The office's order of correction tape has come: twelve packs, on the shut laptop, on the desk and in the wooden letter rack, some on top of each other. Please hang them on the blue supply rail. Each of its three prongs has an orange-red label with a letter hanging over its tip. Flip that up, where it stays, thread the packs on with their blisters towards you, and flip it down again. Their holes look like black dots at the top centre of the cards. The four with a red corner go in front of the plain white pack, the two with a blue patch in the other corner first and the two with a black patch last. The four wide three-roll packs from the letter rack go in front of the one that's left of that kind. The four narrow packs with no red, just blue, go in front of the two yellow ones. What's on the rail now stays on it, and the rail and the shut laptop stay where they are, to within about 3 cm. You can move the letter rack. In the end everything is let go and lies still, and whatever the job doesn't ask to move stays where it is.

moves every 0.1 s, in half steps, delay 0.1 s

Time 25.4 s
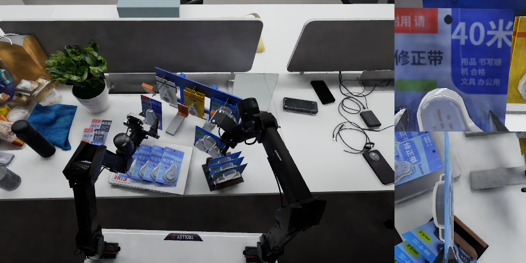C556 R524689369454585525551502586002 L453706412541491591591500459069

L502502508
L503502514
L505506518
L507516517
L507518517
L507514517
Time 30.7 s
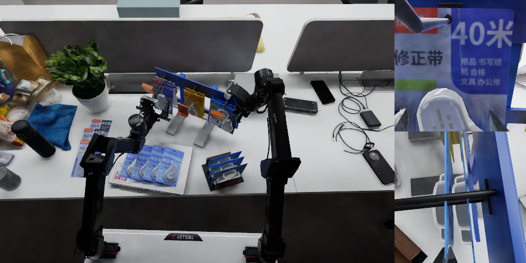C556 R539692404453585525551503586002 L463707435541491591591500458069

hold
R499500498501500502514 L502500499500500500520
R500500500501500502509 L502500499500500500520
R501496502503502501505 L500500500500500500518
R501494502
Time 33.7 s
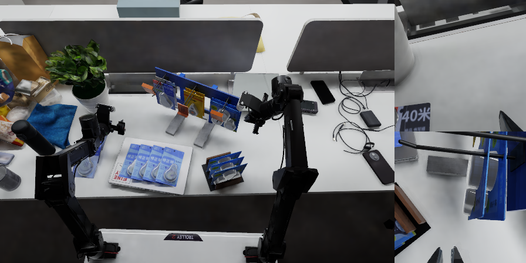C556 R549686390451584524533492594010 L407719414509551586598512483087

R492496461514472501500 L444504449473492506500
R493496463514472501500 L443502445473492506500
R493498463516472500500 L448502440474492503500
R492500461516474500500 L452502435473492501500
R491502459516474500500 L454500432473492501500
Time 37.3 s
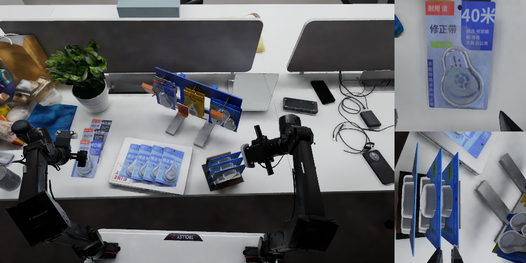C556 R546691357440577521472456585010 L380716363498592539600504494087

hold
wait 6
R491516512491502496510 L502526515502502496500
R483530523483502494510 L505552529506502494500
R482542529478502490507 L508570539507502492500
R494528517486502492500 L507544528506502494500
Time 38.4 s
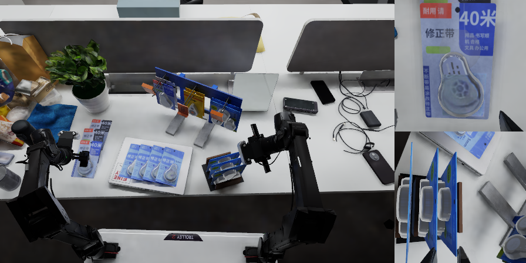C556 R543694359441579515472462588019 L381722365500592540600503493087

R495528516486502492500 L504536528507500496500
R494528517483502491500 L503538526505500497500
R494536517481502490500 L506546522
R495530512483502491500 L504538519502502496500
R500518504490502494500 L502522512
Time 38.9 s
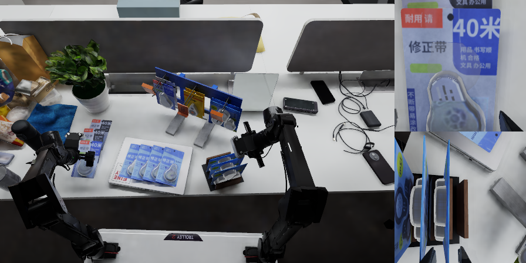C556 R541701364444583505470474592020 L382731371502591542600501492087

R501516502492502493500 L503520510
R503518501492502493500 L504522507
R503520501492502493500 L504524507
R504518500492502493500 L503522505
R503516501492500493500 L504520507
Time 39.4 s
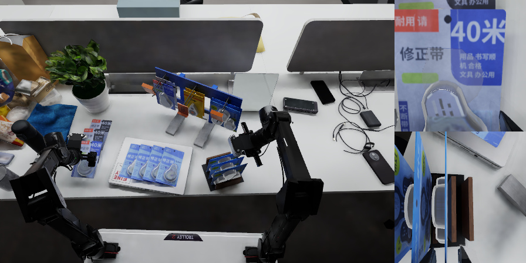C556 R540705365446584500471482594020 L382736373503590543600501492087

R503518501492500493500 L503520505
R504516500492500493500 L502518503
R503510498495502496500 L501514502
R503506498 L503510501
R503504498 L503506501
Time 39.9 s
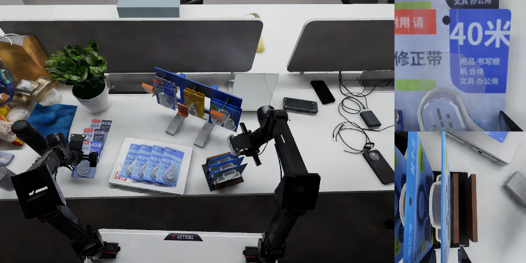C556 R540707366448585496470486594020 L382738374503590543600501492087

R503502498 L502506499
R503502498 L502506499
R503502498 L502506499
R503502498 L502504499
hold
hold
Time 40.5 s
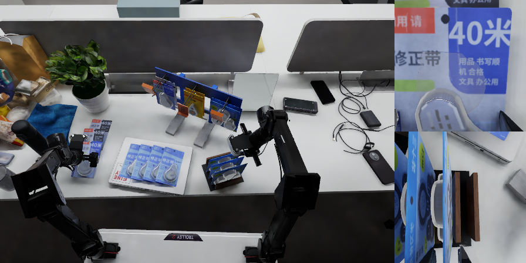C556 R541708365448585496471487595020 L382739374503590543600500492087

hold
hold
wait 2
R500500500500500500480 L500500500502498499460
R500500500500500500480 L500502500500498500460
R500500500500500500492 L502500499500500500460
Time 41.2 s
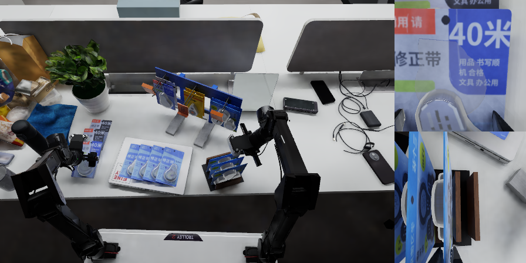C556 R541707365449586496471487595002 L382739374503590544600500492069

L502500499500500500460
L502500499500500500460
L502500499500500500460
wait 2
L509472500504500500490
L514442501509502500490
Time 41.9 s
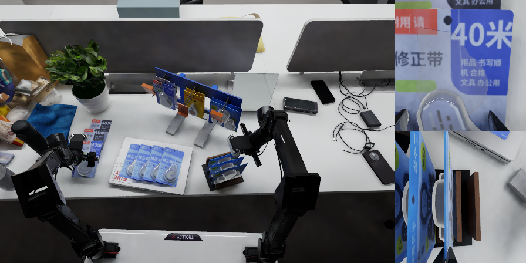C556 R541707365449586496471487595002 L382738373503590544600500493069

L515432505512502500490
L526444529521502500490
L542460545527504499490
L543466551529504498490
L544460553530504497490
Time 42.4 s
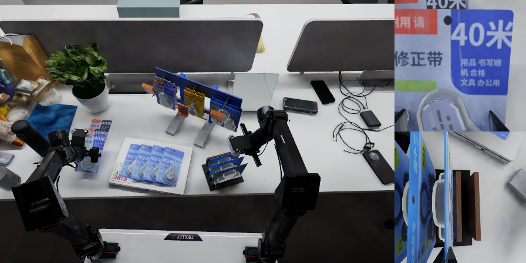C556 R541707365449586496471487595002 L390728377505584553599500490069

L546454552532504496490
L547456549532504496490
R501472497 L547454547533504493490
R503446494 L551450545533506493490
R503436489 L549450541531506494490
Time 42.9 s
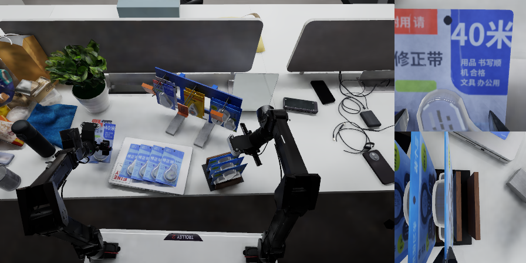C556 R541705365449586496471487595002 L402721386512572569599498486069

R500432484504500502499 L551448542533506493490
R501428481505500504499 L555450540534508490490
R501434481506500506499 L549452537532508491490
R484456495498510505499 L551450538533508493490
R465474508494522506499 L557450539535508492490
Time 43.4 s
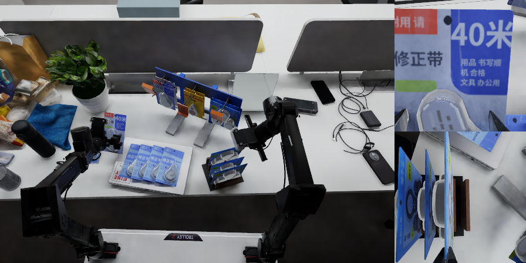C556 R541690364449586501472482594002 L415714393521556580598494479069

R465484511491524505499 L547456533531508494490
R462490519490528506499 L548460535533508493490
R459492521487532505499 L554460538536508491490
R466496517489526504499 L546464532531506494490
R467498514489528504499 L544466533534506495490
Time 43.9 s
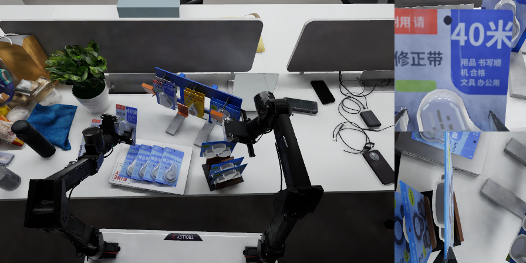C556 R533687367447585507491486599002 L428708399531537588595493469069

R465498515488534502499 L553470537541508495490
R475500512490526503499 L538476527532504496490
R480502505490528503499 L540474521535504496490
R480504502489532501499 L546474524541504495490
R481502499490536503499 L559484519543506494490
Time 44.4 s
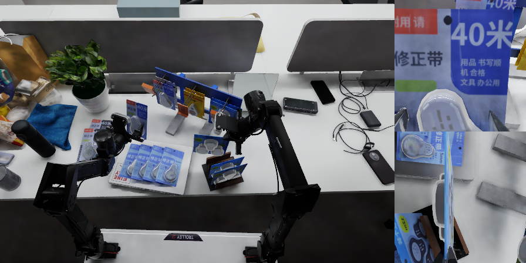C556 R526688370448584512512494599002 L440707404538516591593496462069

R485502497492534502499 L553478512542504492490
R494502497494530501499 L537472509537502493490
R497502502497522502499 L521474516525498495490
R500500504497516502499 L511474524517498497490
R501500506498512501499 L506478527512496498490
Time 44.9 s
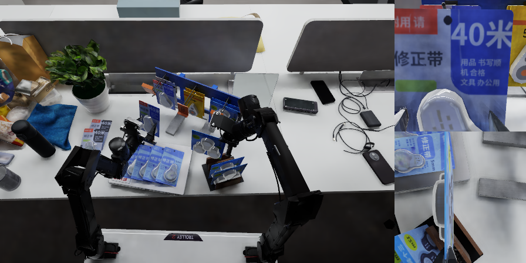C556 R523689369450585518534500594002 L452707407543496590590501457069

R500500504498510501499 L504486523508496498490
R500500504500510500499 L502488520506496499490
R500500504500508500499 L503486517506498499490
R500498504500508500499 L501490518506498499490
R502500503500508500499 L502492520506498499490
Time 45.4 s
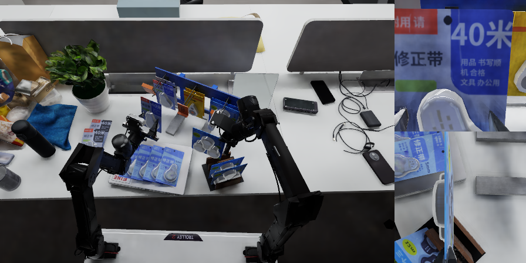C556 R523689370451585520540501592002 L453707410543494590590501457069

L501490513
L499488507
R501496502 L496488505
L496488505
L496486505504496500490
L494486506504496500490
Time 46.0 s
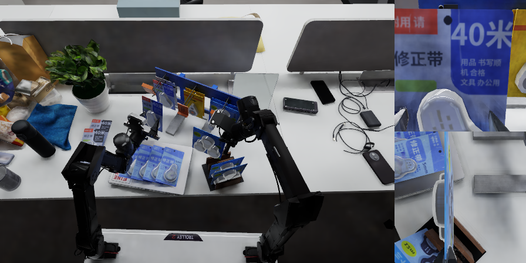C556 R523690370451585522542501591002 L453708412543494590590501457069

L496488505
L498492501
L498494501
L498494501
hold
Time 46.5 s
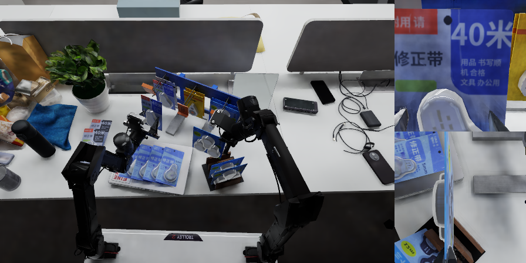C556 R523689370451585522542501591002 L453707412542493591591501458069

hold
L501498506
L503498514
L505502518
L507512517
R511502524 L507516517
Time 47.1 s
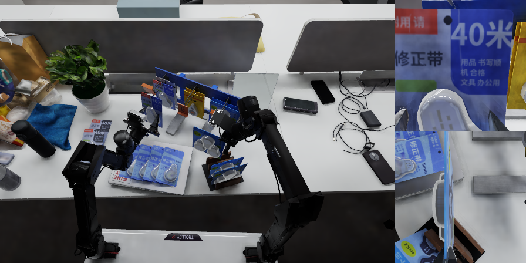C556 R523689370451585522542501591002 L454705415541491591591502459069

R523502544 L507514517
R531508558 L510514522
R529510555 L514514524
R514506533498496504499 L509514516
R506506519498496504499 L512510525
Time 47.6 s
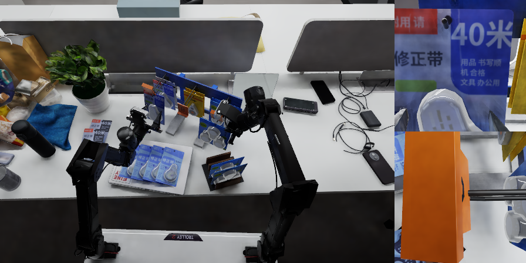C556 R530690382453585524544500590002 L456706419541491591591502459069

R502504515498496504499 L515508535
R504504519 L518506536
R503504510 L512506521
R501506506 L508506518
R500506504 L508506518
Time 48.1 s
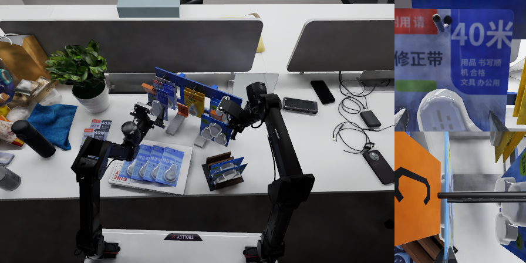C556 R531690385452585523543500590002 L458706425541492591591501459069

R499508507 L508506518
R498506505 L509506516
R498506505 L509506516
R498506505 L508506514
R498506505 L508506514
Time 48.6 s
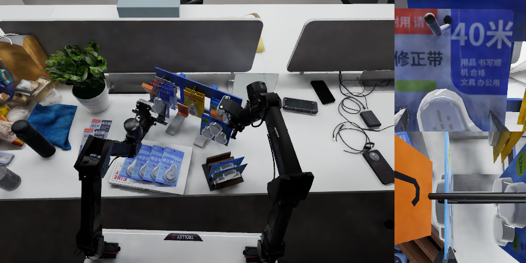C556 R531690386452585523543500590002 L460706429541492591591501459069

R499506503 L506506510
R498506501 L503506505
R497504499 L504506502
R496504500 L501506502
R496504500 L501506502
R497504499 L503506501
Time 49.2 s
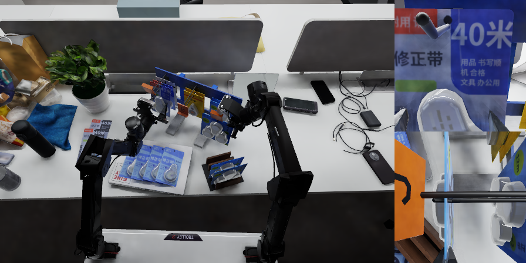C556 R532691387452585523543500590002 L461706431541492591591501459069

R497504499 L503506501
L500506500
L500504500
hold
hold
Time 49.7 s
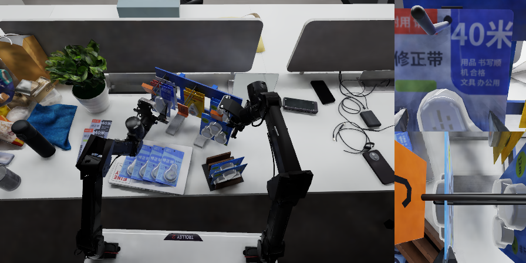C556 R531691387451584522542501591002 L461706431541493591591501459069

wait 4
R506502515
R514504529
R519504538
R517500534
R514498529
R509496516
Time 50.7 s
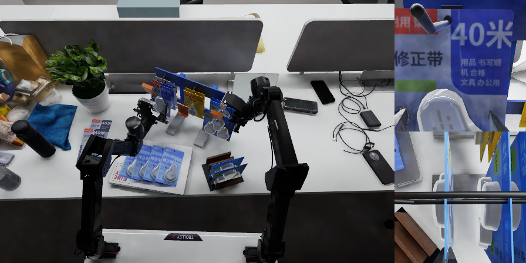C556 R535692394451584522543501590002 L461706431541493591591501459069

R506498510
R504496511
R506498515
R507498512
R507498512
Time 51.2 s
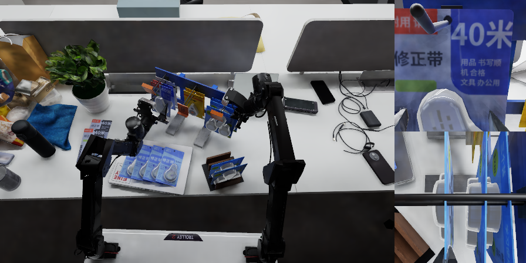C556 R536692398451584522542501591002 L461706431541493591591501459069

R506498510
R505498509
R502498503
hold
hold
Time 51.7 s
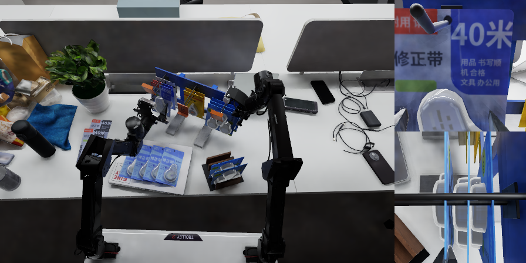C556 R538692401451584522542502591002 L461706431541493591591501459069

hold
hold
hold
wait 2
R502498499500500500514 L500500500500500500520
R502500499500500500509 L500500500500500500520
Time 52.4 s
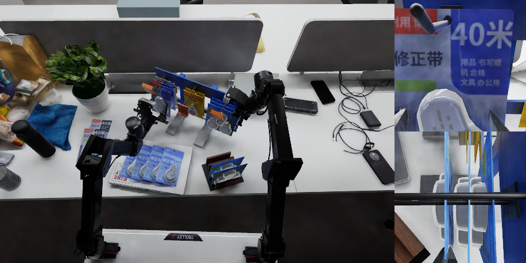C556 R538692400451584522542502591003 L461706431541493591591501459069

R500500500500500500505 L500500500500500500518
hold
hold
hold
hold
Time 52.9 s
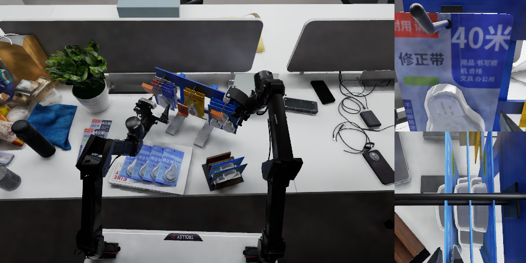C556 R537692400450584522542502591010 L461706431541493591591501459087

L485502474
L470502448
L462492434
L473478460
L463492491496494505500
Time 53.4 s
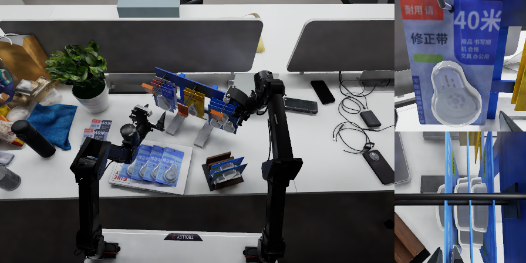C556 R537692400450584522542502591010 L457709422542495591591501458087

L443510509484488512500
L438518512479486512500
L435524516477486513500
L432528518475486512500
L440520516478488510500
